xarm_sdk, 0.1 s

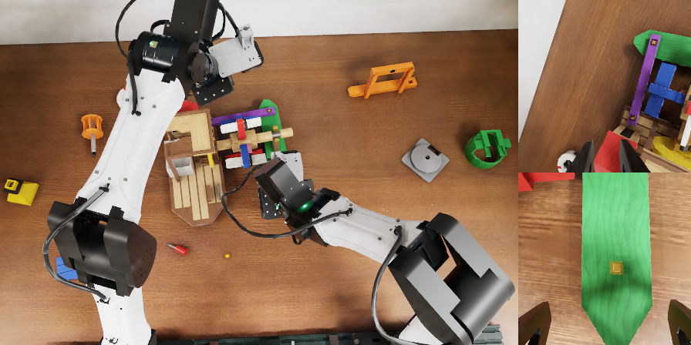R 322 -35 45, 50 8 -86, 12 -99 -2, 71. L 483 86 250, 48 -21 -85, -84 -39 -38, 17. Camera 19 32 914, 37 -2 -93, -4 -100 0
right.set_servo_cartesian([322.5, -34.5, 44.7, -178.8, -30.1, 6.4])
right.set_gripper_position(631)
left.set_servo_cartesian([482.7, 85.8, 249.5, -155.9, -21.1, -74.5])
left.set_gripper_position(151)

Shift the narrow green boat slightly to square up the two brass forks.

right.set_servo_cartesian([328.6, -37.6, 35.4, -180.0, -30.2, 7.2])
right.set_gripper_position(637)
left.set_servo_cartesian([482.7, 85.8, 249.7, -155.9, -21.1, -74.5])
left.set_gripper_position(156)
